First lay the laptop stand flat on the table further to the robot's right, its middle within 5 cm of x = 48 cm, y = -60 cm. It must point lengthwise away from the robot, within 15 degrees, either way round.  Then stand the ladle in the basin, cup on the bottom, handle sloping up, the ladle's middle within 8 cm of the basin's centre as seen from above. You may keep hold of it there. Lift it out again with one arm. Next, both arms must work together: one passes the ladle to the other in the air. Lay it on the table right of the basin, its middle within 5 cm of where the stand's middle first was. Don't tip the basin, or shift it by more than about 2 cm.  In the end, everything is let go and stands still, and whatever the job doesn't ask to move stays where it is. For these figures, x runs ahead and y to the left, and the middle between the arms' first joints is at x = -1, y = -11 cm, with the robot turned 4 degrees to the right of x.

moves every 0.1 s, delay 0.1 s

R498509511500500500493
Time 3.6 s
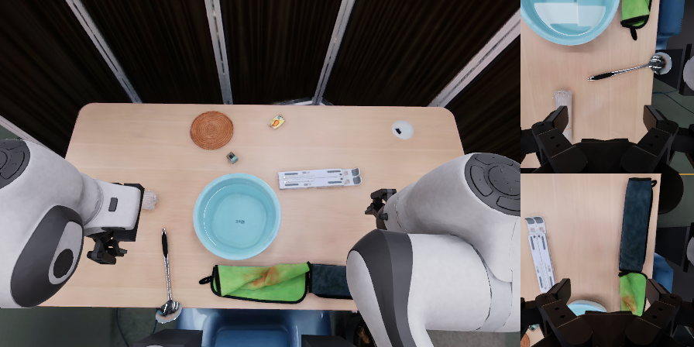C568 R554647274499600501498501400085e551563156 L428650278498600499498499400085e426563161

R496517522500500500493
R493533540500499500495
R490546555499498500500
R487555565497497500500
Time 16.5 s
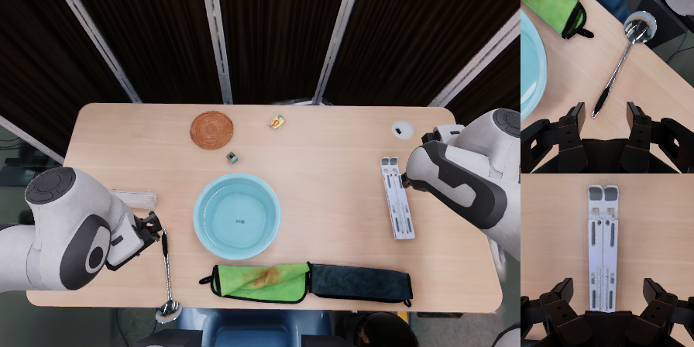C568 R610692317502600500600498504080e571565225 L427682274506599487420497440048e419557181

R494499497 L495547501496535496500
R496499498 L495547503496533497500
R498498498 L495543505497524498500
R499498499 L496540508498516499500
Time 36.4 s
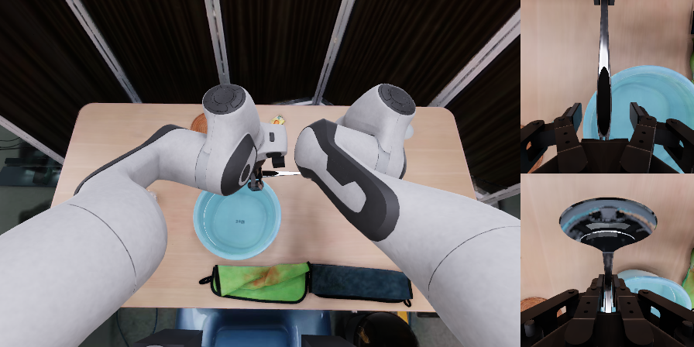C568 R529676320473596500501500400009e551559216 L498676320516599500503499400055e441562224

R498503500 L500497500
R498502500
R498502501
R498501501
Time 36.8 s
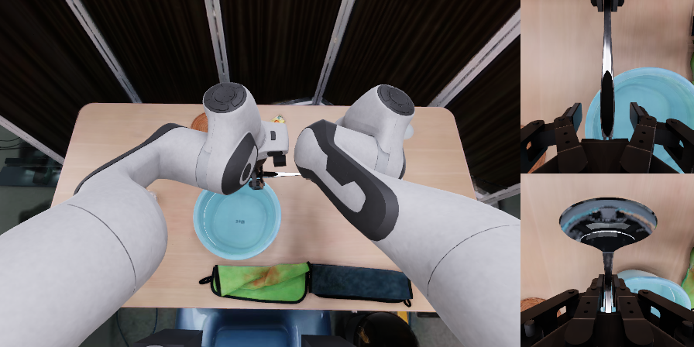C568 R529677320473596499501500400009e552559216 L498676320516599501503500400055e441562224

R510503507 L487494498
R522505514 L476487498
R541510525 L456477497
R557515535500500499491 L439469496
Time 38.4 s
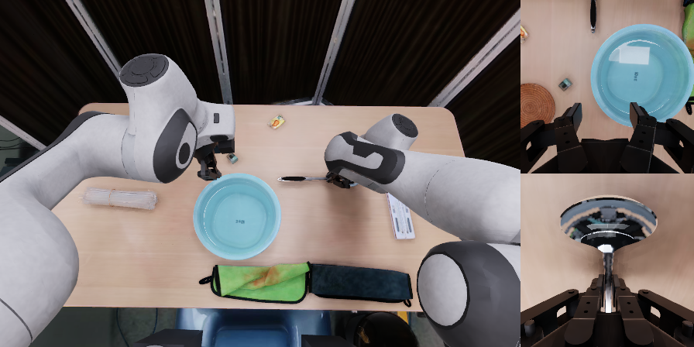C568 R554719333472596498502499400009e567580247 L472660320515599501504501400055e431557211

R506507509502499497491 L496501497
R506504508502499498491 L498500498
R506501507
R506501507
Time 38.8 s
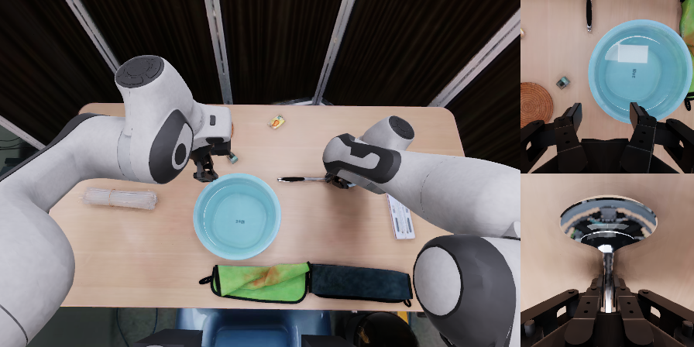C568 R554722333472596499502499400009e568582249 L470660319515599500502500400055e431557211

R506500507 L502500500
R506501506 L502500500
R506501505 L502500500
R504501503 L502500500
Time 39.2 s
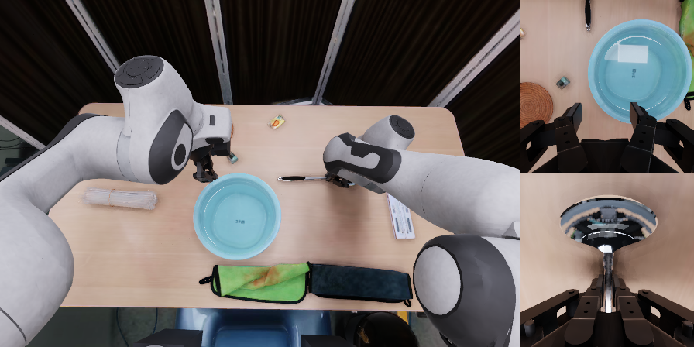C568 R555721334473596500503500400009e568582249 L470660319515599500502500400055e431557211

R502501502 L502500500
L502500500
L502500500
L502500500
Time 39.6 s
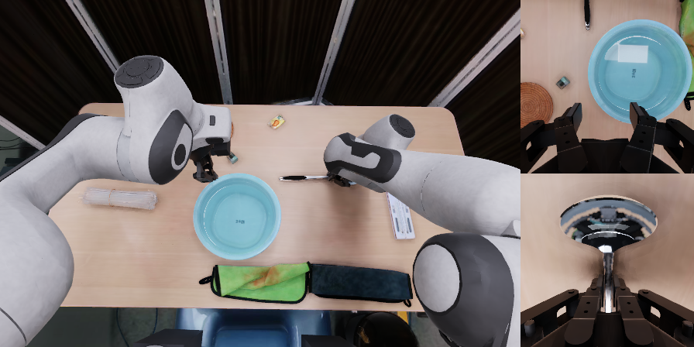C568 R556722335474596500503501400009e568582249 L470660319515599500502500400055e431557211

L502500500
R500500499499501499536 L502500500
R500500499499501499536 L502500500
R499500499499501500535
R499500499499501500526
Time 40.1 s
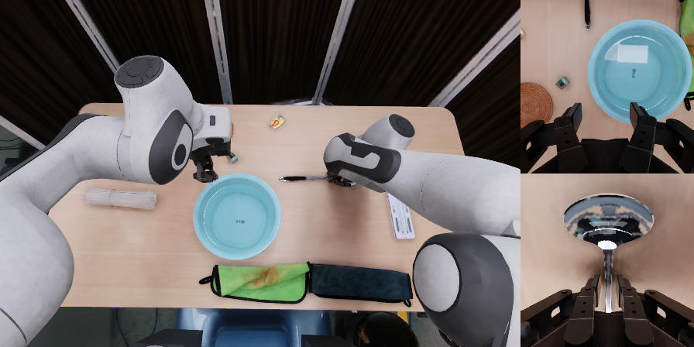C568 R556722335474597500503501400024e568582249 L470660319515599500502500400055e431557211

R499500499500500500517
R499500499500500500508
hold
hold
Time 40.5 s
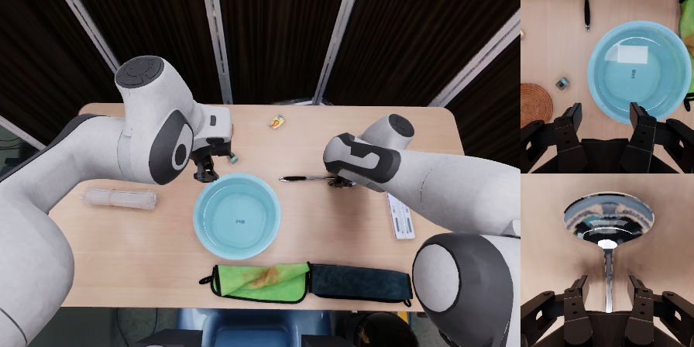C568 R556722335474597500503500400045e568582249 L470660319516599500502500400055e431557211

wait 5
R503489499
R506478499
R511459499
R515441498
R516432495
R516431494
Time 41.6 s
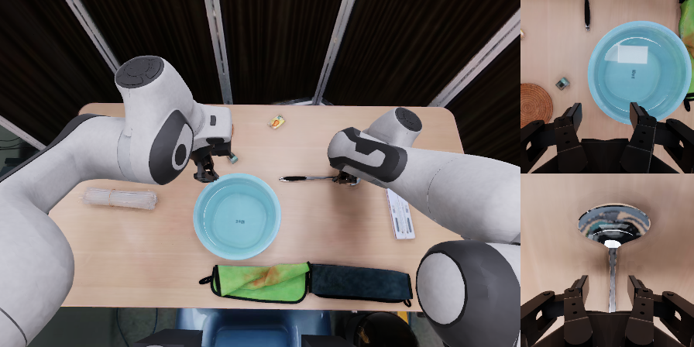C568 R558714337475597501503502400045e567578246 L470660319516599500502500400055e431557211

R513443492
R509456492
R504474492498500502500
R500487492497500502500
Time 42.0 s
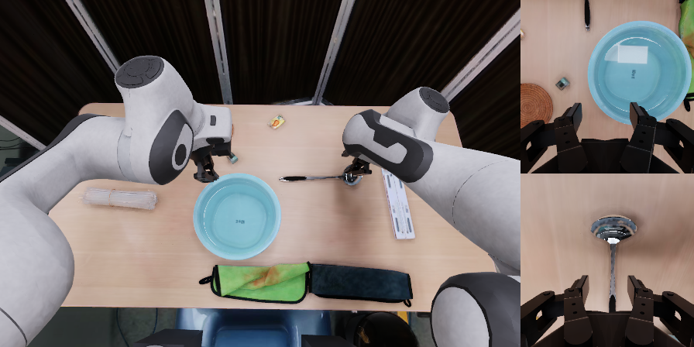C568 R563698337476597502503502400045e566572238 L470660319516599500502500400055e431557211

R499494493497500503500
R499497493498500503500
R499496494498500502500
R499496495
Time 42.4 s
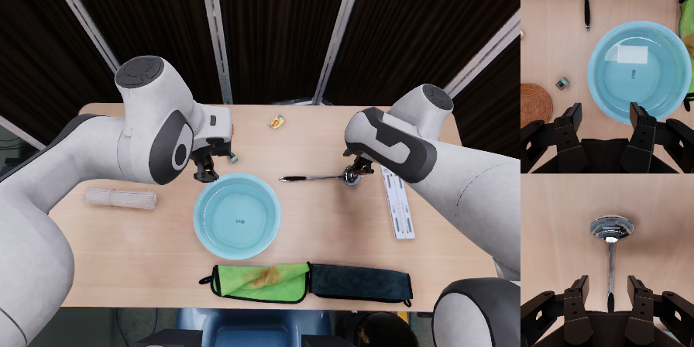C568 R563696336476597501503501400045e565571237 L470660319516599500502500400055e431557211

R499496496
R499495498
R498495499
R498496500
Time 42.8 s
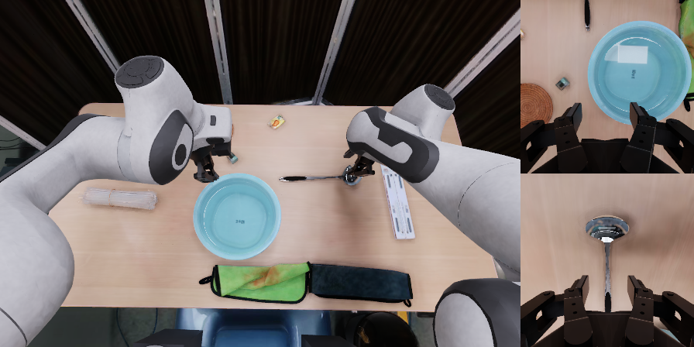C568 R563696335475597499503500400045e565571237 L470660319516599500502500400055e431557211

R498498501
hold
hold
hold
